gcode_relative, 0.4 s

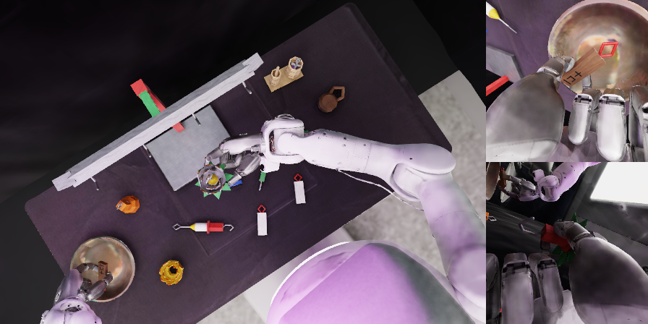R 433 65 201, -38 93 -1, -91 -37 21, 15, tips -47 -82 193, -45 -105 193, -27 -77 97, -7 -80 91, 11 -88 81. L 415 463 78, -15 -34 -93, 69 63 -34, 23, tips -47 79 192, -47 112 193, -27 77 97, -6 80 92, 12 87 83. Camera 379 24 1045, 6 -5 -100, -58 -81 0

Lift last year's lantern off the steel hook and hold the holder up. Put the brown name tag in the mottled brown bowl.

T1 G91 G1 X0.0 Y0.0 Z0.0 A0.0 B0.0 C0.0 S0.0
T2 G91 G1 X-0.3 Y3.7 Z-8.3 A1.3 B0.2 C-0.5 S3.2
